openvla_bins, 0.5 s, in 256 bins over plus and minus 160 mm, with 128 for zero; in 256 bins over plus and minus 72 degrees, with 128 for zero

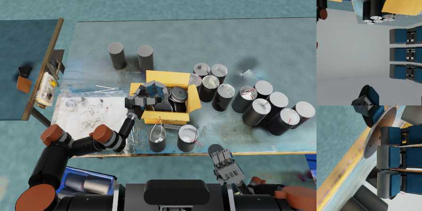R 340 291 1230, 4 -46 88, 6 88 46, 0, tips -99 -73 130, -83 -86 116, -50 -88 91, -26 -103 87. L 20 -39 944, 93 15 -32, 36 -48 80, 34, tips -100 66 135, -97 112 134, -70 127 131, -42 138 125. Camera 1232, -2 -48 -88

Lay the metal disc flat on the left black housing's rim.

128 128 118 128 128 128 0 128 128 128 128 128 128 128 128 128 128 128 128 128 128 128 128 128 128 63 128 128 128 128 128 128 128 128 128 128 128 128
